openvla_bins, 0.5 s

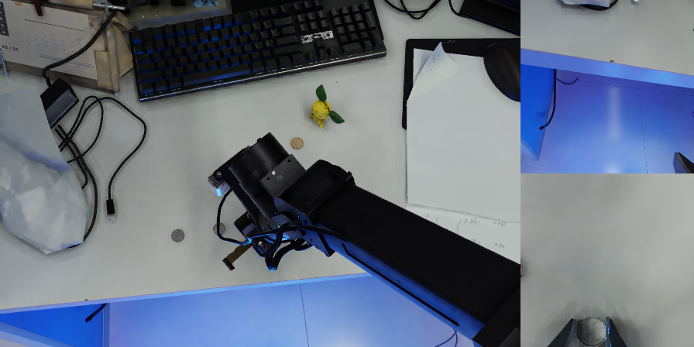R 4 73 758, -22 17 96, 74 -61 28, 17. L -247 258 654, 3 -51 86, 97 -18 -14, 88. Camera 736, 1 -41 -91

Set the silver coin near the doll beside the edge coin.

132 117 114 128 130 129 90 128 128 128 128 128 128 255
